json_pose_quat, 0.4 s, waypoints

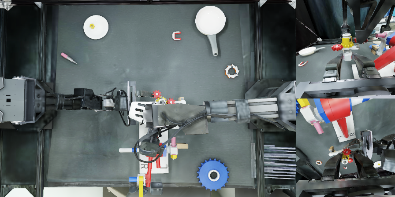R -26 -24 168, 0 0 -100, 24 97 0, 29. L 6 -35 104, 0 -100 1, -100 0 0, 28. Camera -21 -3 832, 6 1 -100, 0 -100 -1
{"right": {"position": [-0.026, -0.024, 0.168], "rotation": [0.001, -0.121, -0.993, 0.002], "gripper": 0.029}, "left": {"position": [0.006, -0.035, 0.104], "rotation": [0.503, 0.499, -0.499, 0.500], "gripper": 0.028}}

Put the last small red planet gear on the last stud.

{"right": {"position": [-0.022, -0.025, 0.165], "rotation": [0.001, -0.137, -0.991, 0.002], "gripper": 0.024}, "left": {"rotation": [0.499, 0.499, -0.500, 0.502], "gripper": 0.000}}
